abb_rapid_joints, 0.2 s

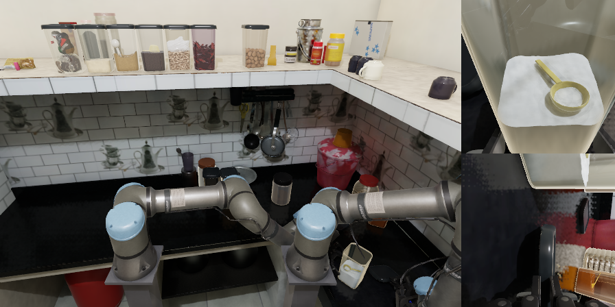R joints -36 -30 118 -128 -46 118, 84 -736 48, 89 6 -45, 45 6 89, 12. L joints 15 4 42 -172 -139 47, 158 -554 27, -65 -56 -52, -66 75 0, 84. Camera -644 -30 1058, 88 0 -47, 0 -100 0
T_ROB_R: MoveAbsJ [-35.8,-30.0,118.2,-128.3,-45.9,117.9], vmax, fine, tool0;
T_ROB_R: g_MoveTo 11.9;
T_ROB_L: MoveAbsJ [14.9,4.5,42.3,-172.2,-138.6,46.7], vmax, fine, tool0;
T_ROB_L: g_MoveTo 83.7;

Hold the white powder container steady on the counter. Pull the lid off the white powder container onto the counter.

T_ROB_R: g_MoveTo 0.0;
T_ROB_L: g_MoveTo 73.0;
